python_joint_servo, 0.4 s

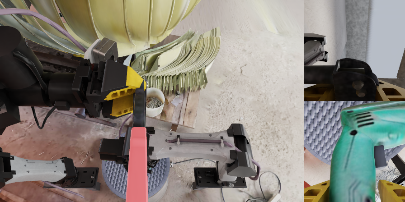R joints 86 104 96 -84 -2 48, 19 14 169, -4 -4 -100, 61 -79 1, 49. L joints -64 70 113 -45 26 -90, 63 11 578, 0 -100 -3, 1 -3 100, 34. Camera -100 -5 835, 50 -2 -87, 0 -100 2
right.servo_j([1.492, 1.808, 1.667, -1.472, -0.031, 0.842])
right.gripper.move(0.049)
left.servo_j([-1.124, 1.230, 1.972, -0.778, 0.453, -1.567])
left.gripper.move(0.034)

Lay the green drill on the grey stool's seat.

right.servo_j([1.616, 1.815, 1.585, -1.324, 0.048, 0.872])
right.gripper.move(0.007)
left.servo_j([-1.117, 1.233, 1.981, -0.780, 0.461, -1.569])
left.gripper.move(0.000)
